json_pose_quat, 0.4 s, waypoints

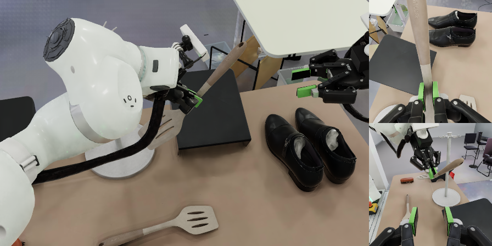R 453 -259 356, 18 96 -23, 98 -19 -1, 48. L 503 -44 310, 24 -63 -74, -94 -34 -2, 14. Camera -10 93 857, 63 -14 -76, -22 -97 0
{"right": {"position": [0.453, -0.259, 0.356], "rotation": [0.398, -0.605, -0.497, -0.477], "gripper": 0.048}, "left": {"position": [0.503, -0.044, 0.310], "rotation": [0.203, 0.761, -0.538, 0.302], "gripper": 0.014}}

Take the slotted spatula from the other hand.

{"right": {"position": [0.430, -0.171, 0.405], "rotation": [0.453, -0.551, -0.493, -0.498], "gripper": 0.047}, "left": {"position": [0.445, -0.015, 0.330], "rotation": [0.320, 0.667, -0.550, 0.387], "gripper": 0.000}}
